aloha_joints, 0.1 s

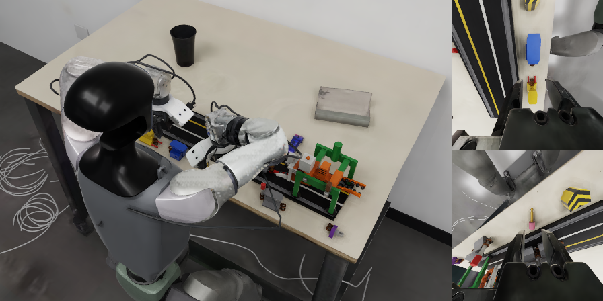R joints -93 -34 98 -7 5 21 63, 275 -38 41, 12 -6 -99, 52 86 1, 26. L joints -88 66 -86 -19 -24 58 -68, 260 156 75, 0 1 -100, -100 -1 0, 37. Camera -354 -464 923, 56 39 -73, 57 -82 0
[-1.530, 1.153, -1.504, -0.328, -0.416, 1.010, -1.184, 0.43, -1.616, -0.588, 1.708, -0.127, 0.087, 0.367, 1.108, 0.30]

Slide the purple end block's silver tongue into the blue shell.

[-1.530, 1.153, -1.504, -0.328, -0.416, 1.010, -1.184, 0.43, -1.585, -0.568, 1.730, -0.105, 0.062, 0.362, 1.077, 0.31]
